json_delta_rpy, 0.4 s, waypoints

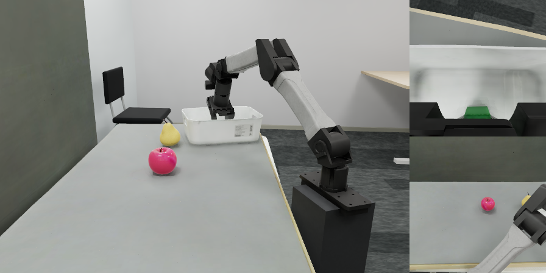R 538 101 36, 47 -6 -88, -11 -99 1, 36. Camera -662 550 393, 91 -29 -29, -31 -95 0

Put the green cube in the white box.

{"arm": {"position": {"x": 1.3, "y": -0.6, "z": 0.3}, "rotation": {"roll": 0.2, "pitch": -0.2, "yaw": 0.0}, "grip": 0.36}}
